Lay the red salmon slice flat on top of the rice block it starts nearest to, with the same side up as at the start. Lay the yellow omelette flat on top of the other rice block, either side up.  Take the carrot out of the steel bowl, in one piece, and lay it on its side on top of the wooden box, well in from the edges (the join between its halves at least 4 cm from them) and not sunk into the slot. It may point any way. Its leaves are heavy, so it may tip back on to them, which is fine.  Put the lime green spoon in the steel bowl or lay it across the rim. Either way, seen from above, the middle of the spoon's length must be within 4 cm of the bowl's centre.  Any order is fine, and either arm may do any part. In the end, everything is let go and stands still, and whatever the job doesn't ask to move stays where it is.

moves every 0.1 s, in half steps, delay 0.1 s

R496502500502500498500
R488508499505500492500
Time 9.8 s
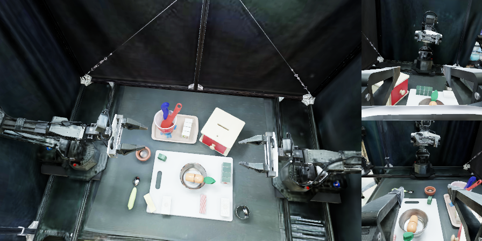C564 R550689314400500508508496600063 L471687327600497495505508600063

R474514496511498483500
R459518491518494473500
R447522486523490466500
R438530481529486458500
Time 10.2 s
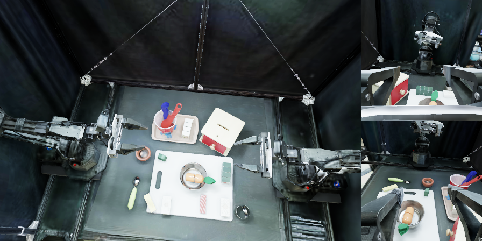C564 R546694314401513508506487599063 L471687327600497495505508600063

R434542473534480451500
R431552467538474447500
R433560459540466445500
R436566453536460443500
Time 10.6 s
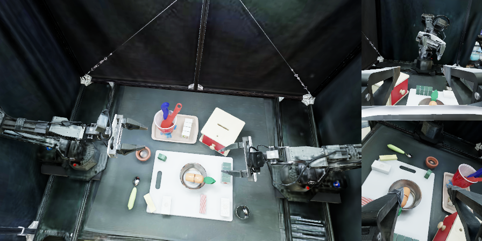C564 R535705310410544503486465593063 L471687327600497495505508600063

R444572446532456441500
R451576440530450442500
R459576435528444444500
R469576432524442446500
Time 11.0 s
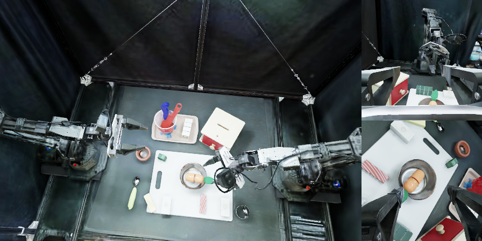C564 R526722302436576493445460573063 L471687327600497495505508600063

R479570431518440448500
R487564433514440453500
R493556438509442457500
R498548444505446463500
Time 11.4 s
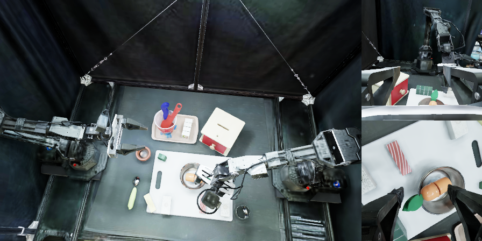C564 R524739292470594486412478542063 L471687327600497495505508600063

R500538450502454470500
R501524456498462476500
R499512464497470482500
R498500476497480492500
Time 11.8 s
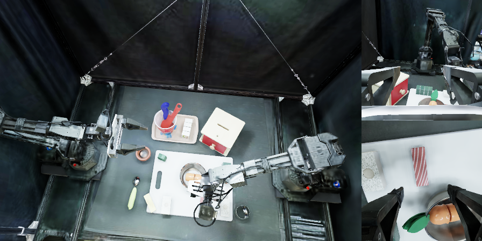C564 R526749285496599483401499516063 L471687327600497495505508600063

R495486482496490500500
R491478487496496504500
R491476489496498504500
R491474491496498506500
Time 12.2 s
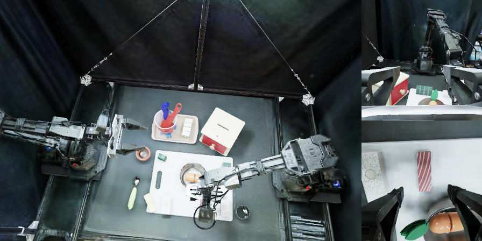C564 R526751284501598483401503510063 L471687327600497495505508600063

R491476491498498506500
R491476491498500506500
R491476491498500506500
R489474491498498506500
R491476493498498506500
R491474493498498506500
R491476493496500506500
R491476493496500506500
R491476491496500506500
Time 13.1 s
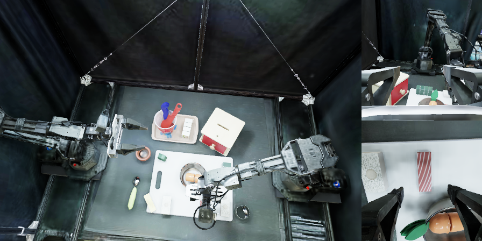C564 R526751283501598483401503510063 L471687327600497495505508600063

R493476490498498506500
R491476493498498506500
R491476493498500506482
R491476493498500506482
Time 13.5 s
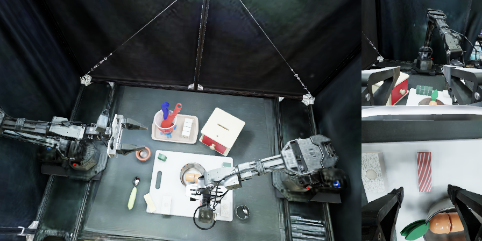C564 R526751283501598483401503510059 L471687327600497495505508600063

R491476493498498506490
R491476493498498506500
R491476491498498506500
R491474493496500506500
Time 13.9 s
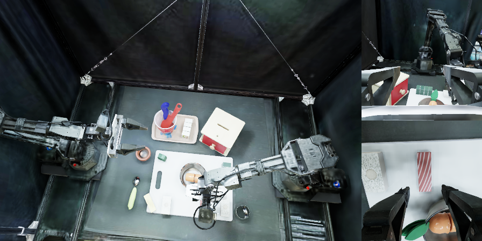C564 R526751283501598483401503510045 L471687327600497495505508600063

R491476493496500506500
R491476493498500506500
R493478490498498506500
R491476491498498506500
R491476493498500506500
R497504490498500506500
R503532488498498506500
R507548485
R505550486
R503538488
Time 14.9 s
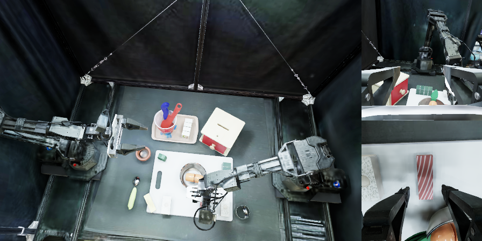C564 R526759283500599483400502510045 L471687327600497495505508600063

R501526488
R499514488
R500500500500500500500
R500500500
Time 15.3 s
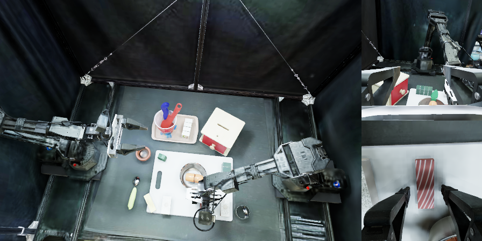C564 R526763282499598483400501509044 L471687327600497495505508600063

R504494500
R502490500
R504494502
R502492502
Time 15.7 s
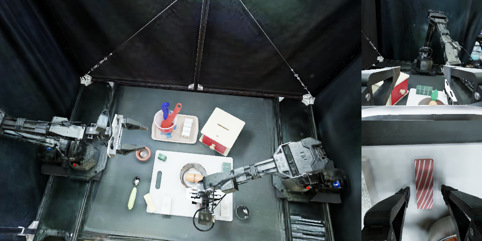C564 R526763282500599483400501509044 L471687327600497495505508600063

R502492500
R502492500500500500466
R504494502500500500466
R504494500500502500479
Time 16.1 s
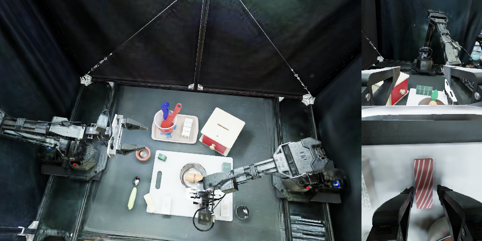C564 R526763282499599483400501509028 L471687327600497495505508600063

R504492500498502500488
R506494500498500500488
R506492500500500500488
R506466504
R508442503500502500490
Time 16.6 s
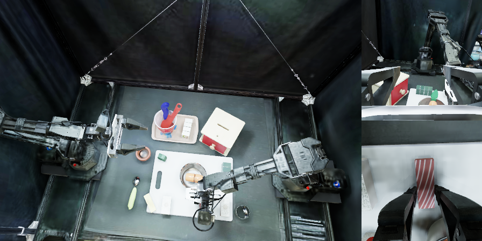C564 R526763283500599483400501509024 L471687327600497495505508600063

R536416497
R555392490496504506490
R563410485497502508490
R559438481496498506490
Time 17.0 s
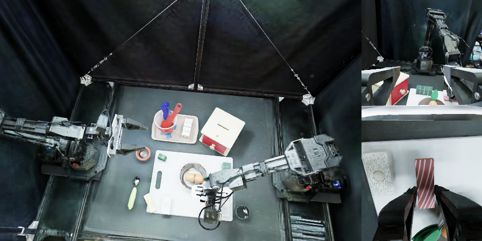C564 R533753283501599484401503511024 L471687327600497495505508600063

R551458482496498504490
R541466485496498504490
R531468486496498506490
R519472486496500506490
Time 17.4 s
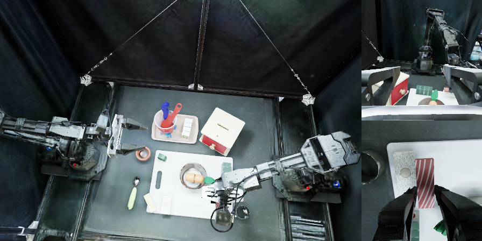C564 R541749281501599483401503510024 L471687327600497495505508600063

R513482489496500506490
R511488491
R511488491496500506490
R513490489
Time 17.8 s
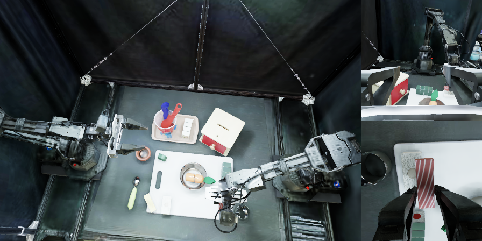C564 R544749281501598483401503510024 L471687327600497495505508600063

R513492489
R511490489
R507486491
R503484492
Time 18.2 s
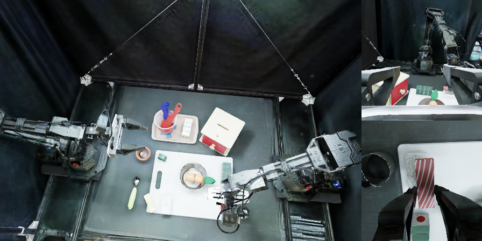C564 R546751280501598483401502510024 L471687327600497495505508600063

R501482492
R499482492
R499480492
R499480492
R499482492
R499482492
R499482492
R500482494
R499480492
R502486494
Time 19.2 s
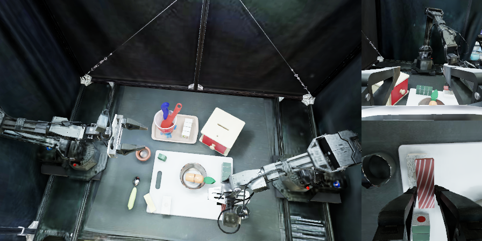C564 R546750280500598482400502510024 L471687327600497495505508600063

R502488496
R500488494
R500488494
R502490496
R502490496
R500488496
R500488496
R500488496
R502490496
R500488494
R500488496
R514508495
R528530494
R523530492
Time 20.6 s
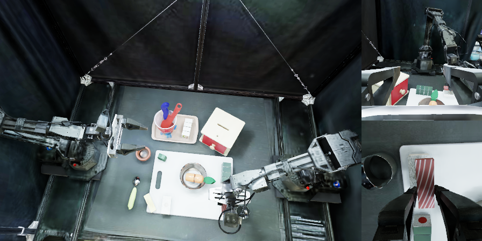C564 R548752280500598482401501510024 L471687327600497495505508600063

R512520493
R504512496
R504514498
R504510498
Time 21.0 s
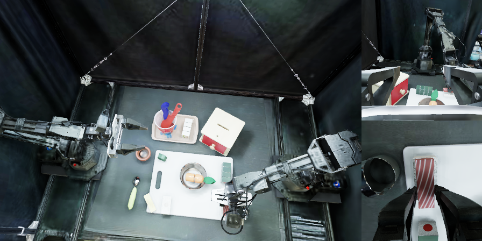C564 R549756279498598482401500510024 L471687327600497495505508600063

R504506498
R504502496500498498517
R502500496500498500517
R502498496500498500512
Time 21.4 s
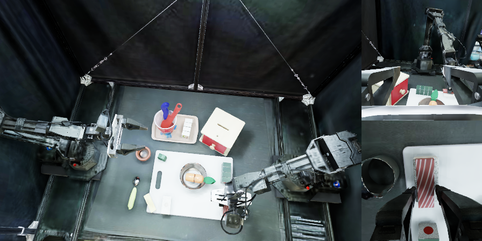C564 R550757279499598482401500510032 L471687327600497495505508600063

R502498498
R502498498
R502498498
hold
R498468498500502500500
R496440498500504498500
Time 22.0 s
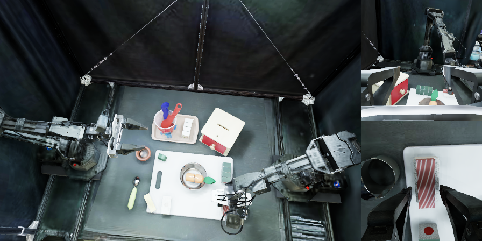C564 R550757279499598482401501510039 L471687327600497495505508600063

R490422501500518496510
R484420503500532494510
R481426510501540492506
R475430518501542492500
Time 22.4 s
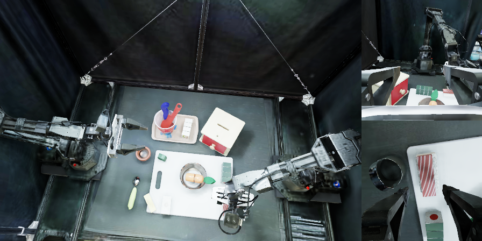C564 R550748279503598483403507523048 L471687327600497495505508600063

R470438522501544492500
R466442525502544494500
R462450529502544494500
R460458531503542492500
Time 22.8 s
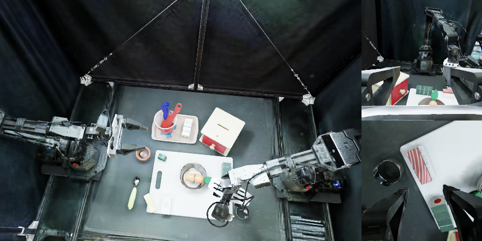C564 R547739283506598484414513549049 L471687327600497495505508600063

R460468533503544492500
R458470533503544492500
R456476533503544492500
R457478535503544492500
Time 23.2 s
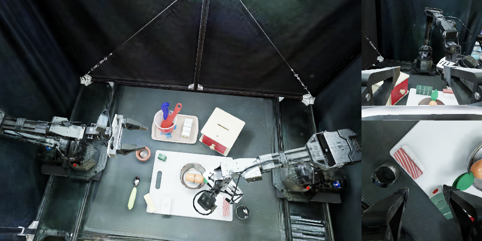C564 R541735288509598484431517571049 L471687327600497495505508600063

R455482538503544492500
R455484536501542492500
R455490538503544492500
R453490538504544494500
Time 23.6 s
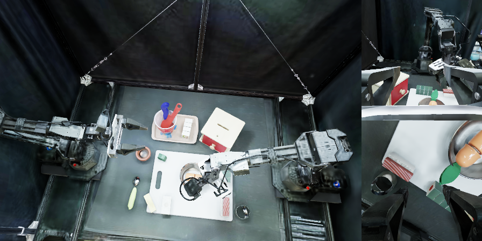C564 R535734294512598484454520587049 L471687327600497495505508600063

R453492536504544494500
R455494538503544492500
R453498538503544492500
R455502538505542492500
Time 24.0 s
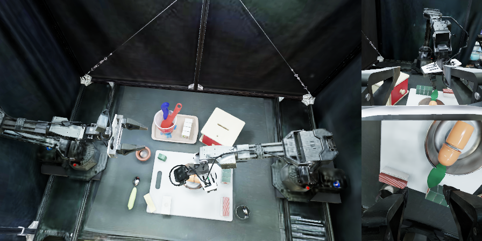C564 R528736299515597483482520596049 L471687327600497495505508600063

R468496527504526498500
R472496522504522500500
R472498522504524498500
R472500522502526498500
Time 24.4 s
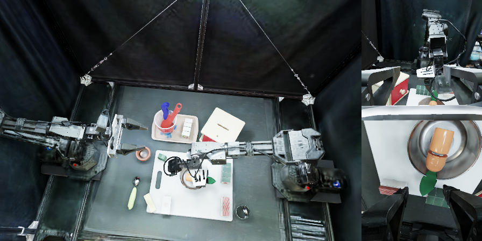C564 R524739303517597483501517598049 L471687327600497495505508600063

R477494520502520500500
R481494515502516502500
R485496509502514502500
R485498509502514502500
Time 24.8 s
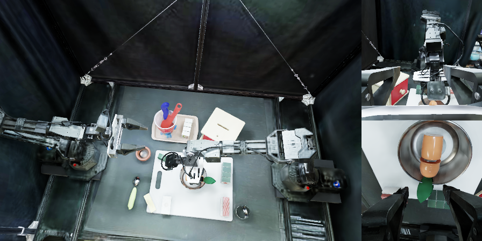C564 R522741305519597482513516598049 L471687327600497495505508600063

R483496511502514502500
R483496511502514502500
R485496511502512502500
R487490511502508504500
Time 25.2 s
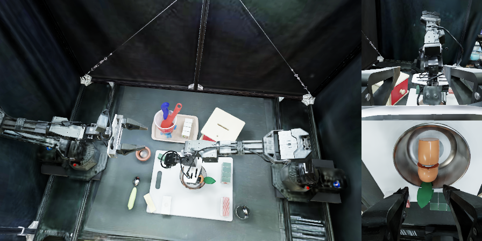C564 R521744306520596482520514597049 L471687327600497495505508600063

R487486507500504504500
R488482507500502506500
R488482507500502506500
R490480507500502506500
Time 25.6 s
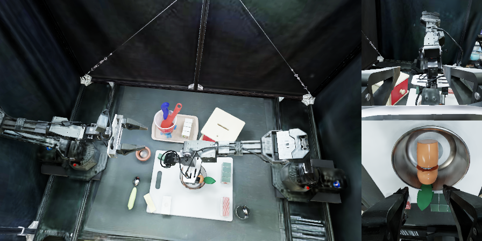C564 R520745306521596482522514597049 L471687327600497495505508600063

R490480507500502506500
R490480507500502506500
R490480507500502506500
R490480507500502506500
R490480507500502506500
R490480507500502506500
R490480507500502506500
R490482507500502506500
R490480507500502506500
R494508506500502506500
R496536506500502506500
R502554504
R504556504
R502544502
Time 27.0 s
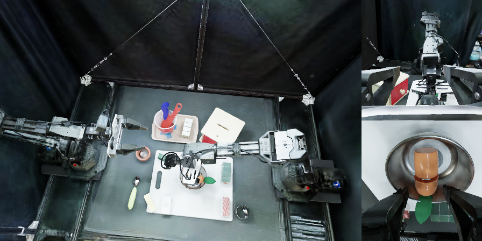C564 R520753306519596482523513596049 L471687327600497495505508600063

R502534500
R500520500
R500510498
hold
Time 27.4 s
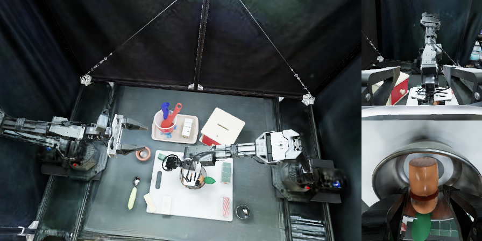C564 R521760306519596482523514596049 L471687327600497495505508600063

R498496500
R500494500500498502474
R498492500500498502474
R498490502500498502485
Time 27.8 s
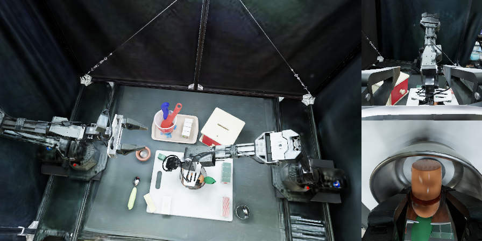C564 R521761306519596482523514596038 L471687327600497495505508600063

R498490500500498502486
R496492502500500502486
R494460504
R488428505
R487394519503498508490
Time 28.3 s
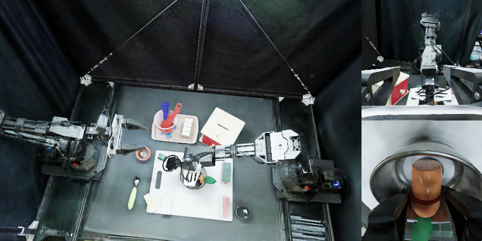C564 R522760306521596481523514596038 L471687327600497495505508600063

R491372535505496516490
R505370562508498521490
R523380585510500521490
R531402588510502519490
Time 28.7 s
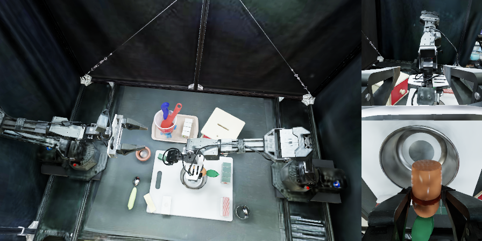C564 R523744312518597484520512597038 L471687327600497495505508600063

R534422582509504515490
R536434573507502512490
R536438571509502511490
R538442573509504511490
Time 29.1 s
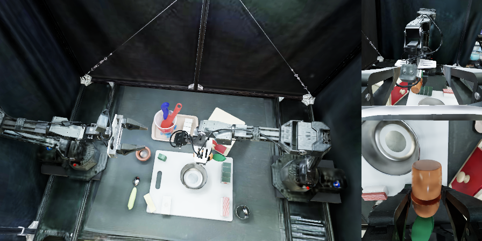C564 R528734325512599488521509597038 L471687327600497495505508600063

R538446573509506511490
R538450573511506511490
R540452575511506509490
R540452575511506509490
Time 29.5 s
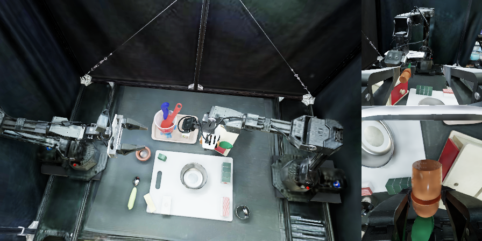C564 R535728337508599492524506597038 L471687327600497495505508600063

R542458577511508509490
R544462577513510507490
R542466575513510507490
R528472550508506505490
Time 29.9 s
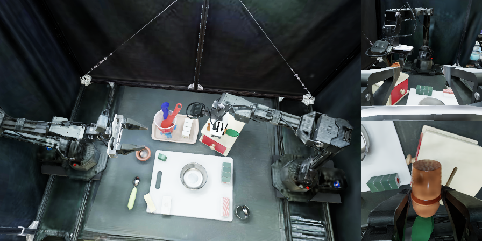C564 R542724350505600497528501596038 L471687327600497495505508600063

R523480542508504505490
R523484540508504505490
R523486542508504505490
R523486540508504505490
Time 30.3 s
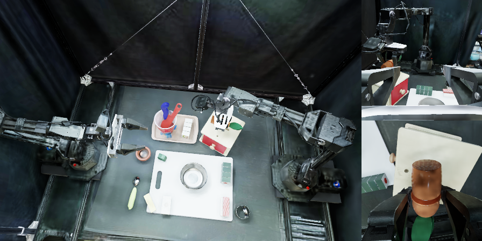C564 R546724357505600500531498595038 L471687327600497495505508600063

R519486533506504506490
R514488523506502506490
R509492517506500506490
R507496513506500504490
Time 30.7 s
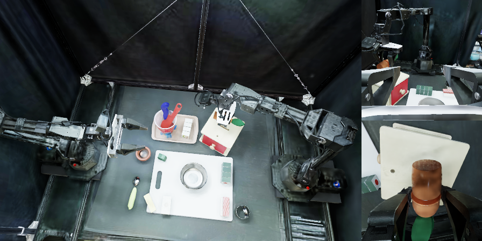C564 R549725362504600502532496595038 L471687327600497495505508600063

R507496513506500504490
R509496513506500504490
R509496513504500504490
R505490510
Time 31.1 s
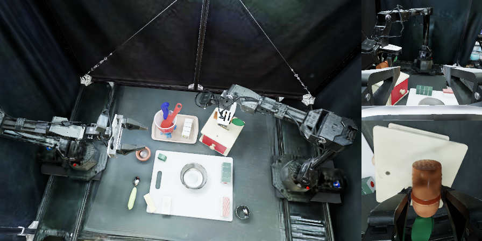C564 R549727363504600504532495595038 L471687327600497495505508600063

R505488508
R502486506
R502486506
R502486506
R502486506
R502486506
R504486506
R504486506
R500484506
R502486504
R502486504
R502486502
R502486504
R500486504
R502488504
R502488504
R500488506
R500504506
R498522506
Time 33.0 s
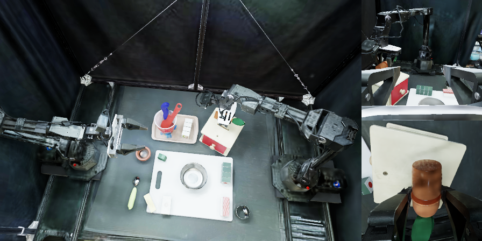C564 R550728364504600505532494595038 L471687327600497495505508600063

R498534506
R500538504
R502532504
R502522504
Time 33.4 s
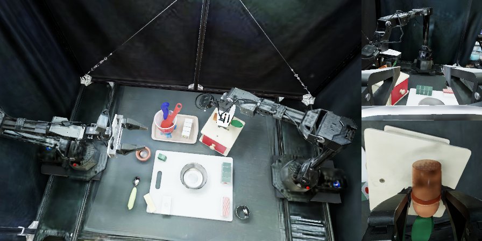C564 R549733364503600505531494595038 L471687327600497495505508600063

R502514504
R500508502
R500504504500502500515
R502502504500502500515
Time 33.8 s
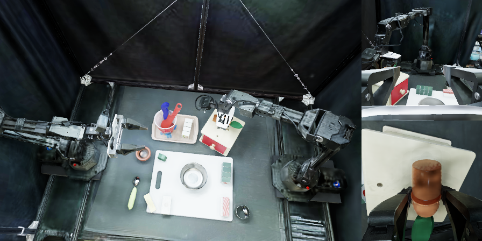C564 R549736364503600505531494595040 L471687327600497495505508600063

R500500504502502502511
hold
hold
R502496502
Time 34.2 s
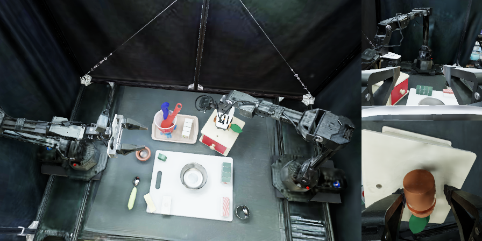C564 R549736365502600506531494595052 L471687327600497495505508600063

R502496502
R498468502 L495514488505504514482
R496442504 L490530475510510527482
R510424495509500515500 L487534467515514535490
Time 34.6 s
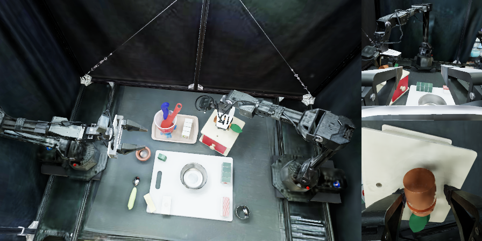C564 R550735364504600505531494595052 L471690327600503494506507600051

R527418484516500529500 L487530467515514535500
R525440484514500527500 L490516479512510523500
R534454477514500525500 L490516481512510521500
R546458470514500529500 L490520477514510525500
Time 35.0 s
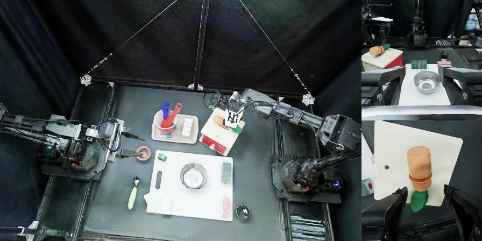C564 R553724362491599512533491594052 L469697322596524487513501599046

R538464475512498523500 L492514481512510519500
R540464473514500525500 L492518479514512523500
R548466468516500527500 L492524477516512529500
R546466468514500527500 L490532471517516533500
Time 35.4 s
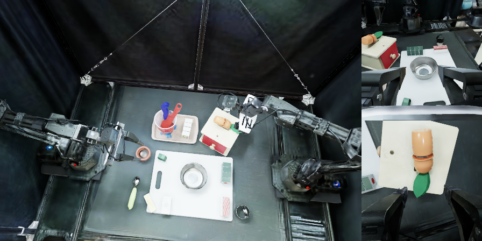C564 R561718356476595520533488594052 L467702318590539484520495598046

R540474475512498523500 L487532467519518533500
R523488486507500512500 L490534471519518533500
R508496495 L488534471521518533500
L488534471521518533500
